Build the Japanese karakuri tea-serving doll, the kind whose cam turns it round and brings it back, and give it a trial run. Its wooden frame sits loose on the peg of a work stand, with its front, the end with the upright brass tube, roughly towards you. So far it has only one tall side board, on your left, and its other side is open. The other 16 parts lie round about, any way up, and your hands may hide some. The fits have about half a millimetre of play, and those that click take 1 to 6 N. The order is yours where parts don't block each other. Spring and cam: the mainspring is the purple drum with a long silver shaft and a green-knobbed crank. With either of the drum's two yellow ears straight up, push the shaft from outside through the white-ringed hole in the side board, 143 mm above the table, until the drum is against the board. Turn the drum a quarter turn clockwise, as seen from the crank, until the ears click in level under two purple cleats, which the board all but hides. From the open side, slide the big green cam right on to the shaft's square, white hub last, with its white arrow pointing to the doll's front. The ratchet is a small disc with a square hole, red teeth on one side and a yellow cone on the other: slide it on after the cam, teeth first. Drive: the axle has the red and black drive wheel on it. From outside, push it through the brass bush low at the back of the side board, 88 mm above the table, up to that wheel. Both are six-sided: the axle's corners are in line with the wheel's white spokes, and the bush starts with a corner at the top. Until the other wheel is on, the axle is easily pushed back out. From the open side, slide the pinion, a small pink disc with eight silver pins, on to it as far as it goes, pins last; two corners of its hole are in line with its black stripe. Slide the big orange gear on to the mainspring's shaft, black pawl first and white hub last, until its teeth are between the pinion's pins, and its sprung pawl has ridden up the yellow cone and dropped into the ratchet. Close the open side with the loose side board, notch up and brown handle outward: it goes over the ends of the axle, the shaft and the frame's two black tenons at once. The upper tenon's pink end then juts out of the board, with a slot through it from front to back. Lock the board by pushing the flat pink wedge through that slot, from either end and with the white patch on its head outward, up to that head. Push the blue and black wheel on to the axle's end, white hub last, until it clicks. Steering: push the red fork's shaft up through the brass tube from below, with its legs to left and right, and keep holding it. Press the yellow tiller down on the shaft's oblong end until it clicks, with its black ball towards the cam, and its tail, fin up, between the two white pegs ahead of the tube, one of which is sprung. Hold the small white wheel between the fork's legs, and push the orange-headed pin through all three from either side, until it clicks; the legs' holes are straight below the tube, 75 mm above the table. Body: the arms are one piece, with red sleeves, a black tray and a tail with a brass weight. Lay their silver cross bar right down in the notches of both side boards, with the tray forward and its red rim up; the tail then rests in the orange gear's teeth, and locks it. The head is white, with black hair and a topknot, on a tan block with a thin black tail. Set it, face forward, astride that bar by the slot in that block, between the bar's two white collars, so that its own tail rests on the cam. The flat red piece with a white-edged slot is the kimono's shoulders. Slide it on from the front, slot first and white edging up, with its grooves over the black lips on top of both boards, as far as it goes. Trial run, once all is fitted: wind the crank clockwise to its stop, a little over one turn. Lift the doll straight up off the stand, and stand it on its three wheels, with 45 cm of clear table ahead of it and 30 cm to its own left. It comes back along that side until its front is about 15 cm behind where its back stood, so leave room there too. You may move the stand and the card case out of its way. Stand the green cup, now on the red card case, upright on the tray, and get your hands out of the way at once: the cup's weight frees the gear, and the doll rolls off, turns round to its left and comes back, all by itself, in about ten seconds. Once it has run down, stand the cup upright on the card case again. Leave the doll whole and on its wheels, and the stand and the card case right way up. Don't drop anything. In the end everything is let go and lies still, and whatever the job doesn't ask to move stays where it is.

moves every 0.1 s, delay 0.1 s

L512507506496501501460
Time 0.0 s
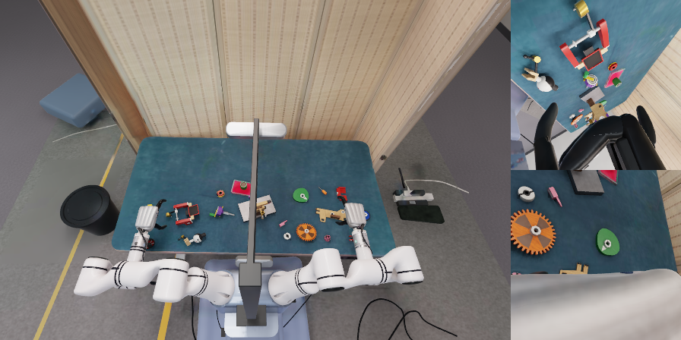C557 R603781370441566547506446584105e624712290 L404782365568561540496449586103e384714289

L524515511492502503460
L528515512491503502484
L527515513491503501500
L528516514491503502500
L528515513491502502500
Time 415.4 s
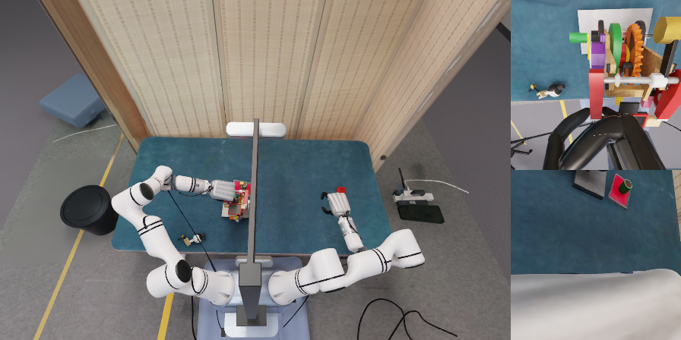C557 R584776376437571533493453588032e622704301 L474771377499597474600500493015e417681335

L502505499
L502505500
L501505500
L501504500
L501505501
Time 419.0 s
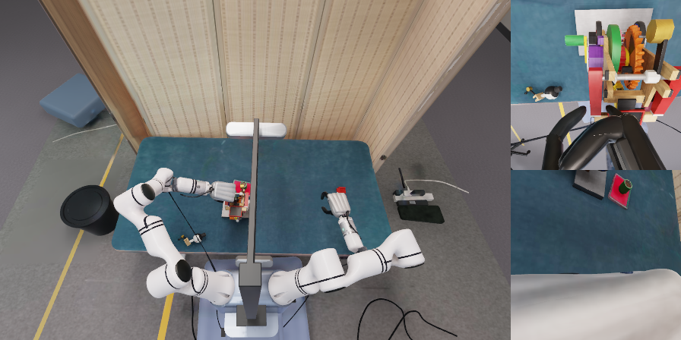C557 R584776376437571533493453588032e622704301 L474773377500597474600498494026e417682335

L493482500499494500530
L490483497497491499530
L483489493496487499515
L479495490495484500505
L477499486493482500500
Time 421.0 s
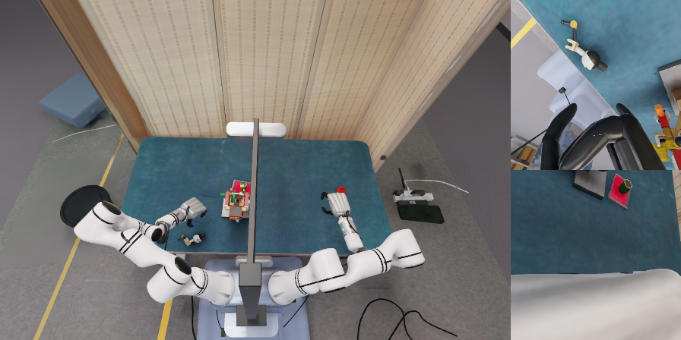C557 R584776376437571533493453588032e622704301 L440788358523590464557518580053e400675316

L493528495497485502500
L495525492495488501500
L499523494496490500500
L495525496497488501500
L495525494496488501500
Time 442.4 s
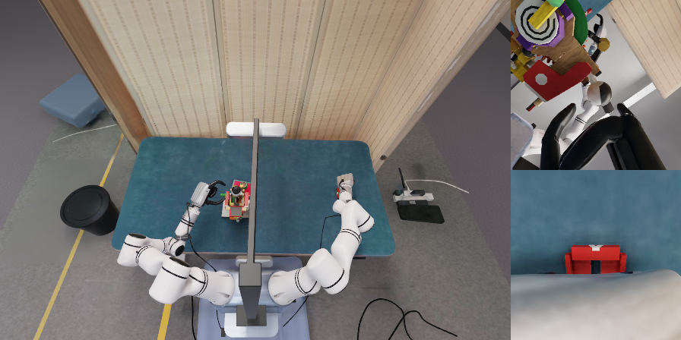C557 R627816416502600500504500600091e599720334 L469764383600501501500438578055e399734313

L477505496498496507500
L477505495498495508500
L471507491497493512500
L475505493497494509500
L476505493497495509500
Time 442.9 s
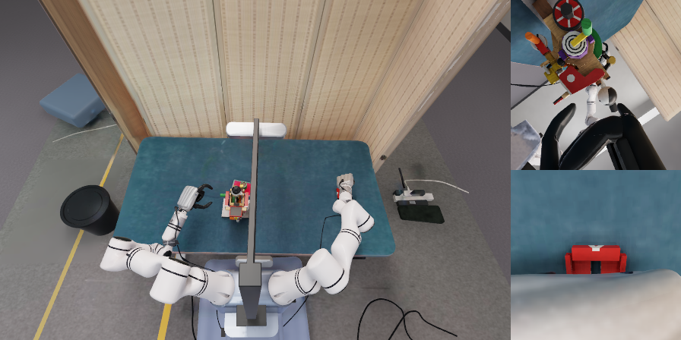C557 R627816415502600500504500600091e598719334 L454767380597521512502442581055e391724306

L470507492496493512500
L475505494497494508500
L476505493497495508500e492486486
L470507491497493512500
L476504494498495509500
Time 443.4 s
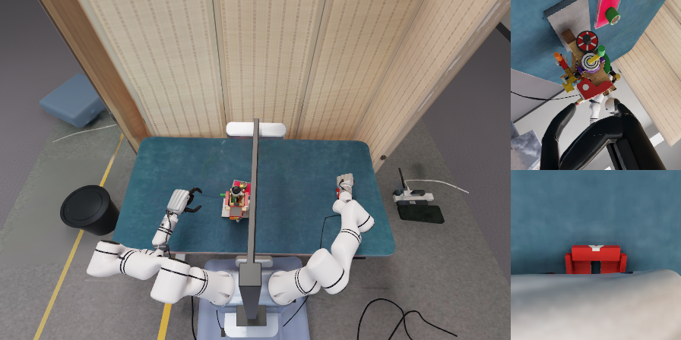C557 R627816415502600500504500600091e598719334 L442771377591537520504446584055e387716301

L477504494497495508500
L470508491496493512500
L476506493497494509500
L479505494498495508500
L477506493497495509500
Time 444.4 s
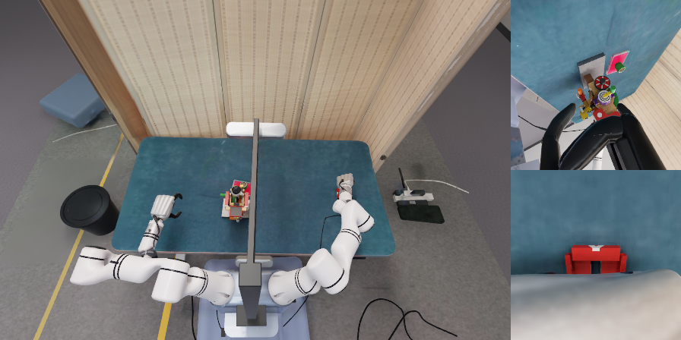C557 R627816415502600500504500600091e598719334 L421775372571564530504453588055e384706294

L490502497499497503500
L491503497499498503500
L493502497499498502500
L493502497499498503500
L493502497499498503500
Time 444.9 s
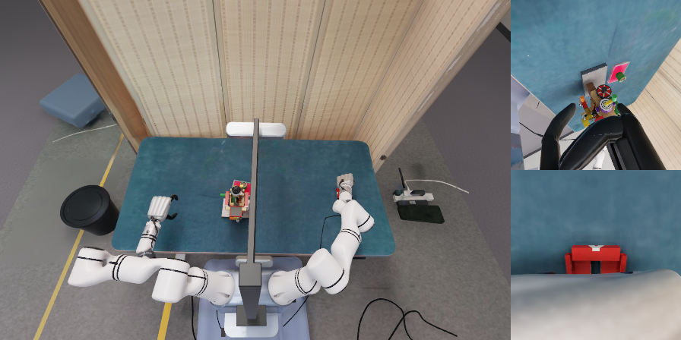C557 R627816415502600500504500600091e598719334 L417776371566568532503455589055e384704293

L494502498
L496501498
L498501499
hold
hold
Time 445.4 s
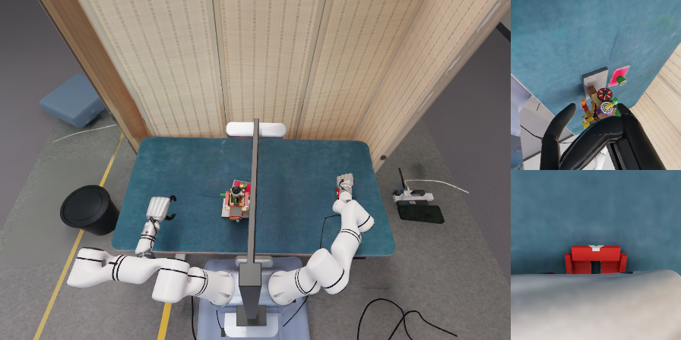C557 R627816415502600500504500600091e598721334 L415776370564570532503456590055e384704292

hold
R501508500
R501515500
R500516499
R501511500
R502509501
R501509500
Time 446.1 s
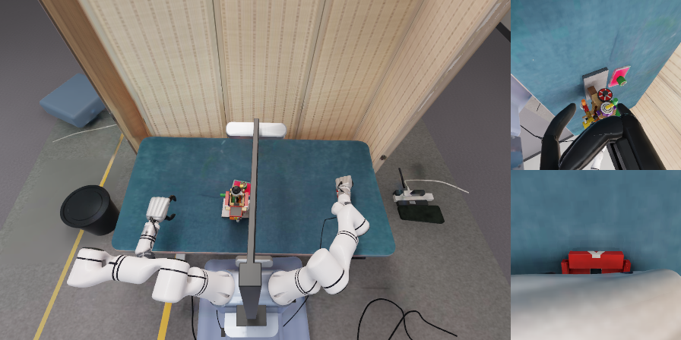C557 R627822415502600500503500600091e596726333 L415776370564570532503456590055e384704292

R501507500
R501504500
R501504500
R500506500
R500505500
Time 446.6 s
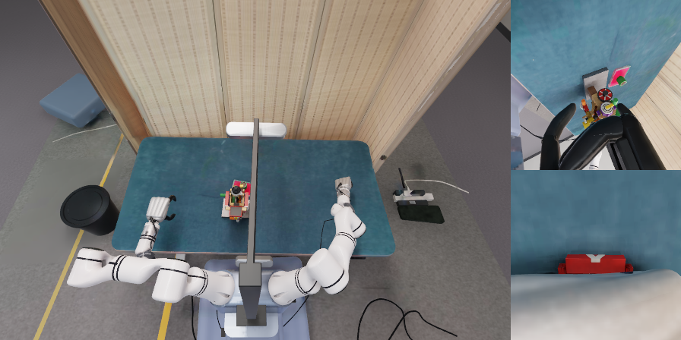C557 R628825416502600500503500600091e595730332 L415777370564570532503456590055e384704292

R501503500
R501500500501501500491
R501501499500501500491
hold
hold
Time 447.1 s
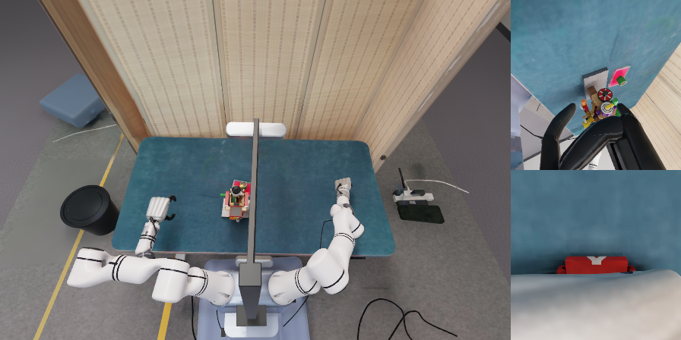C557 R628826415502600500504500600088e594732332 L415777370564570532503456590055e384704292

hold
hold
R500500501500500500460
R499499501500500500460
R499499501500500500460
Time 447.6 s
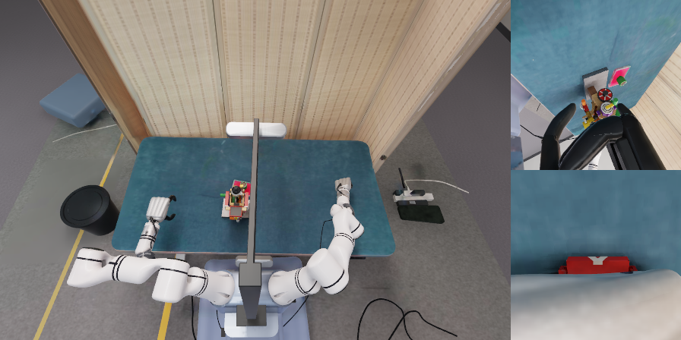C557 R628826415502600500504500600081e594732332 L415777370564570532503456590055e384704292

R499499501500500500460
R500500500500500500460
hold
hold
hold
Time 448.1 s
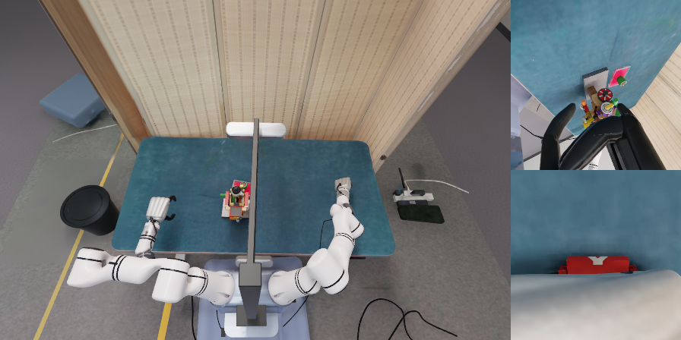C557 R627826416502600500504500600081e594730332 L415777370564570532503456590055e384703293

hold
R500491500 L510492508500500500518
R499483500 L520485516499500500518
R498478501 L527479522500501499510
R492481497500500503490 L526480521500500499505
R488483494500500505490 L526480520
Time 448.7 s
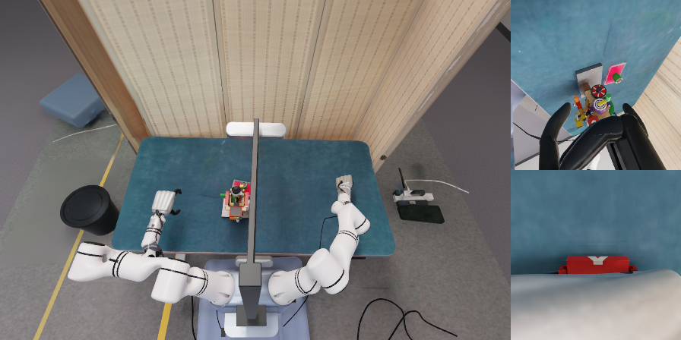C557 R626818415500600500505500600081e598722333 L423770377563571533502457590070e385700298

R487483494500499505490 L527480520
R481484492500499508490 L527480520499501498500
R476483491500500510490 L528480520
R475485489500500510490 L527480520
R471486488500499511490 L527481520
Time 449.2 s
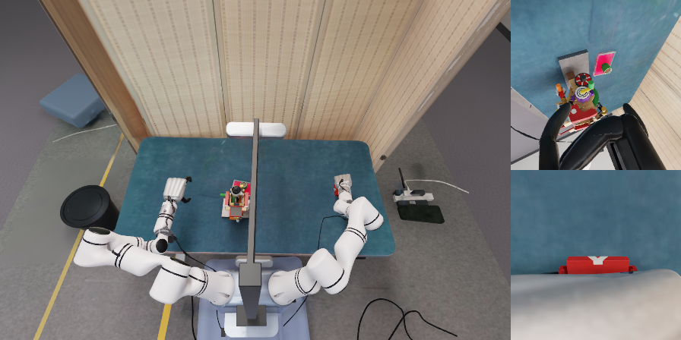C557 R617809411486599501504500600081e603709332 L436761387563571532502458591070e388696307

R470486487500499511490 L527481520
R469486487500499512490 L527480520500501498500
R481491492500500507490 L518487512
R482492491500500507490 L517487511
R474488488500499510490 L521485515499500500500
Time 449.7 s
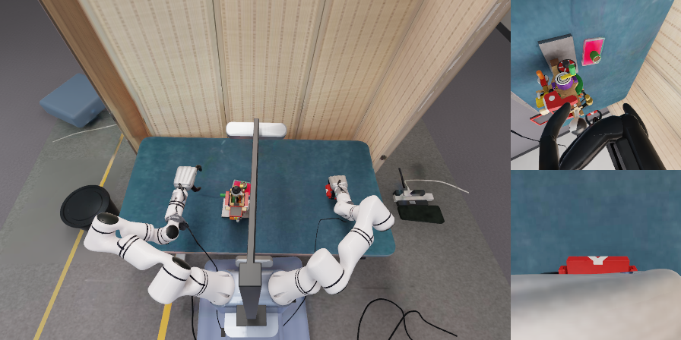C557 R605804406470595501504500600081e607701328 L445754395564570531502458591070e393693315

R470486487500499512490 L529478518
R481492492500500507490 L518487511
R481492491499499507490 L518487507500499498500
R474488489500499510490 L522485508499498498500
R470486487500499512490 L532480508500500497500
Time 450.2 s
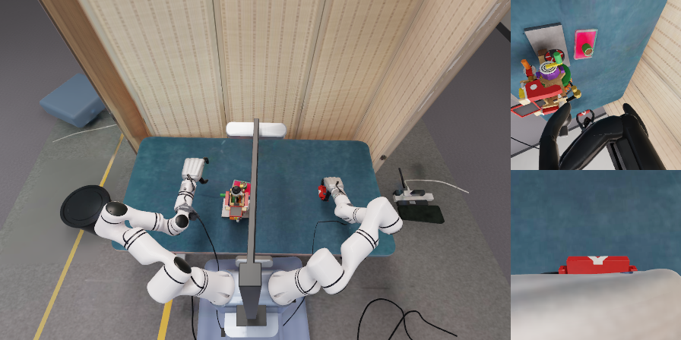C557 R593798401454589501503501600081e610696324 L454747401564570532500459591070e400690323

R481492491500500507490 L519489504
R482491491500500507490 L520490500499498497500
R474488488500500511490 L526487499498496497500
R469486487500499512490 L536482497499498496500
R481492492500499507490 L521489497
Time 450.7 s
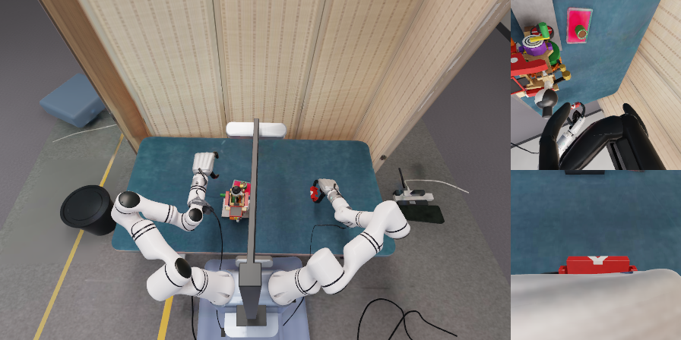C557 R579791395437578501503501600081e613693319 L468739403566567534493461592070e411687333

R481492491500499507490 L521490495499498497500
R475488488500500510490 L527487493499496497500
R469485486500499512490 L537483491500497496500
R482491492500499507490 L521491494499498497500
R481492492500499507490 L521493493498498497500
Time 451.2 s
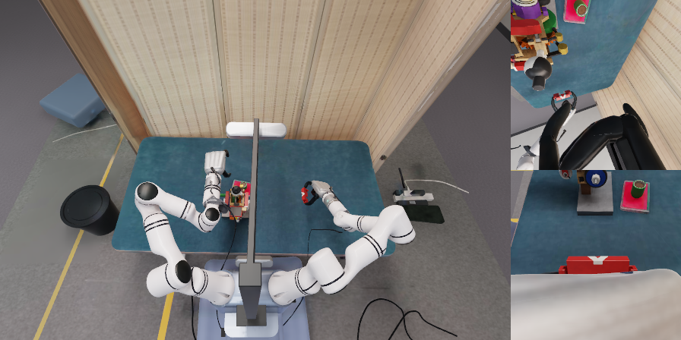C557 R568786390426567500502501600081e616693315 L480734399568564536487462592070e424687340

R474488489500500511490 L524492491498496497500
R468486486500499512490 L534489489498498496500
R481492492500499507490 L520494493498499497500
R481491492500500507490 L517500492498501497500
R475488489500500510490 L519504489496501496500
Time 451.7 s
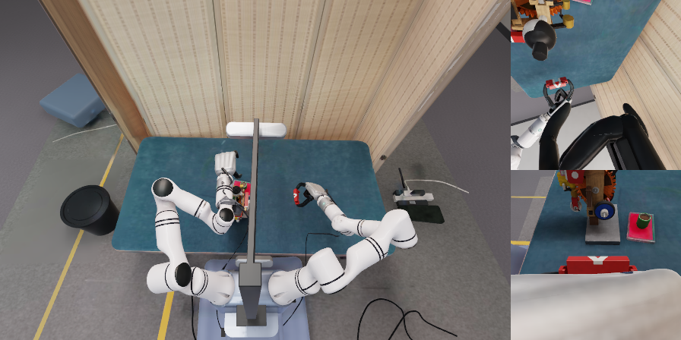C557 R557781386416555501502501600081e617695312 L490731396569562537481467592070e436686343

R467486485500499513490 L526504485495502495500
R481492491500500508490 L516502491497501497500e514493500
R481491492500500507490 L514509489495503497500e507494499
R475487490500500510490 L514515486493504497500
R467486485500499513490 L519519482492506495500
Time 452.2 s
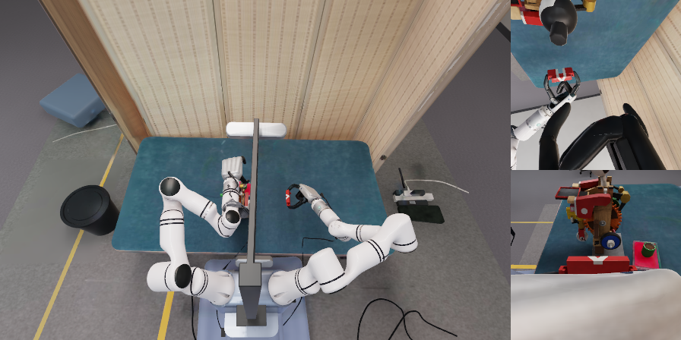C557 R543775380408538500501501600081e619699311 L498735389574561528483477596070e440687344

R481492491500499508490 L512512488495504497500
R481491492500500508490 L511515487495505497500
R475488490500500510490 L514520483493507495500
R470486486500499511490 L515524481491507496500
R481490492500500507490 L510515487494505497500
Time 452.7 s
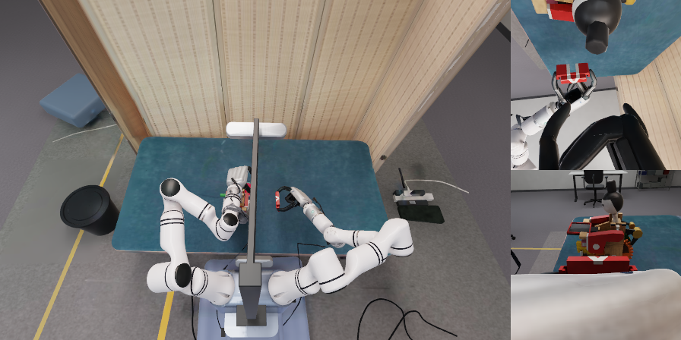C557 R531769374402522500500501600081e619705310 L505745382580558514491489599070e439691345

R493496497500500503490 L509512489496504497500
Re501504497 L509512490496504497500
L508513489495504498500
L506510491496503498500
L506508493497503498500
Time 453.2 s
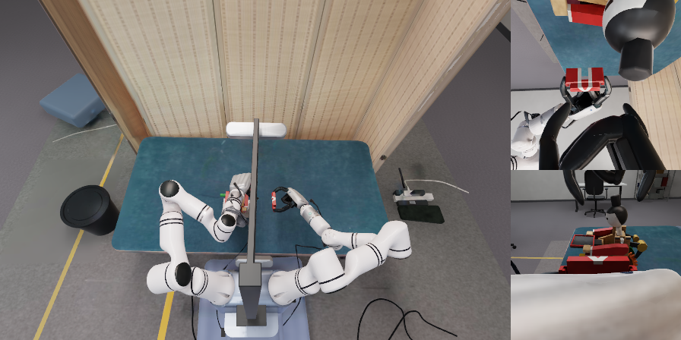C557 R529768374402519500500501600081e619708309 L508750378583555505496497600070e437695346

L505506494498503498500
L504505495498502499500
L504506495498502499500
L504506495498502499500
L504505495498502499500
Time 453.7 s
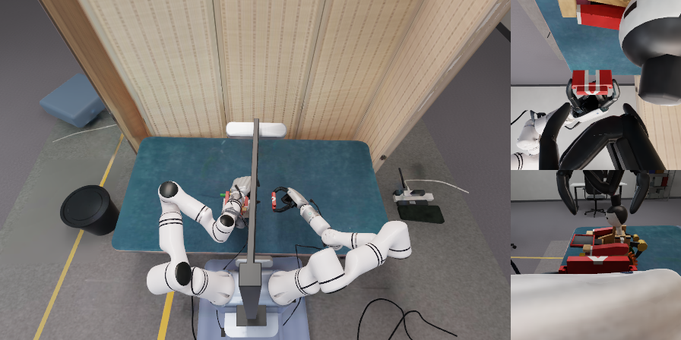C557 R529768374402519500500501600081e619708309 L510753376584554500499500600070e436697346

L503502496
L501501498
hold
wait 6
L511505499
L522510498
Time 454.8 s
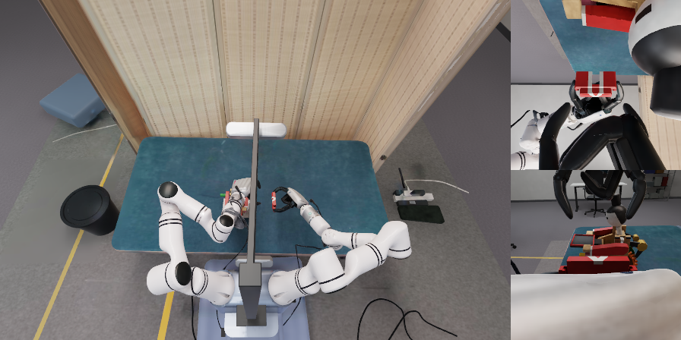C557 R529768374402519500500501600081e619708309 L512755375585553499500501600070e437698346

L518508498
L514508499
L515509500
L515508498
L512507499
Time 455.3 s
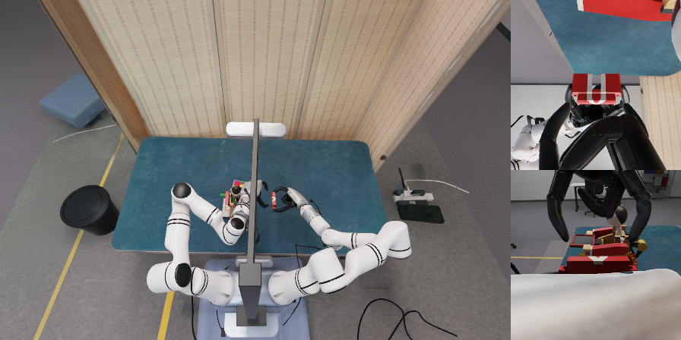C557 R529768374402519500500501600081e619708309 L520759374585553498501501600070e446702347

L510506500
L508505500
L507504500
L506502500
L506502500
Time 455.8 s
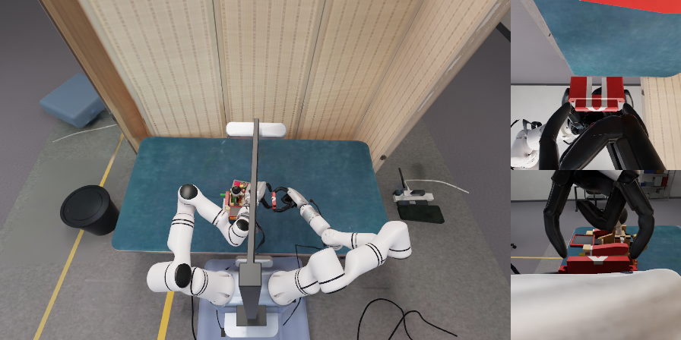C557 R529768374402519500500501600081e619708309 L523761374585553499501501600070e450704347

L506503500
L505503499
L504501499
L503501500
L502500500500501500491
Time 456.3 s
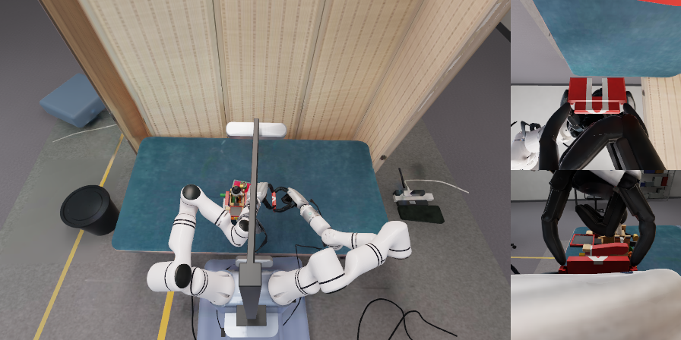C557 R529768374402519500500501600081e619708309 L525762374585553499501501600071e451704347

L502500500500501500491
hold
hold
hold
hold
L501500500500500500460
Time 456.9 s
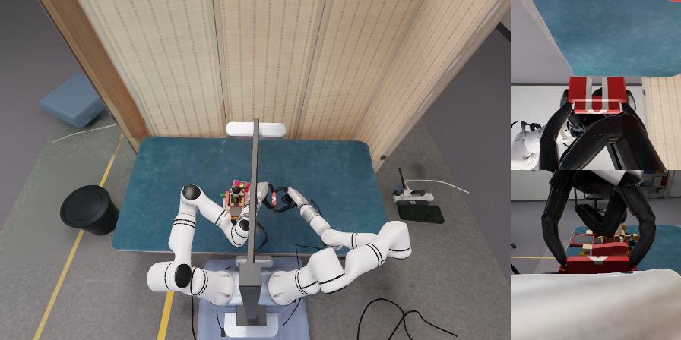C557 R529768374402519500500501600081e619708309 L526762374585553498501501600068e452704347

L501500500500500500460
L501500499500500500460
L501500499500500500460
L501500499500500500460
hold
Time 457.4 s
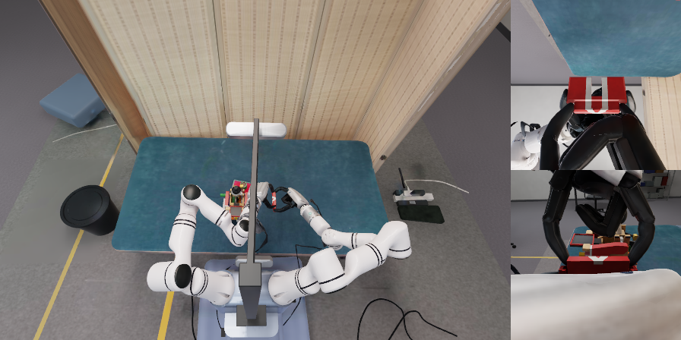C557 R529768374402519500500501600081e619708309 L526762374585553499501501600061e452704347

hold
hold
R499500499500500500517
R499501499500500500517
R499501499500500500519
R501501500500500500511
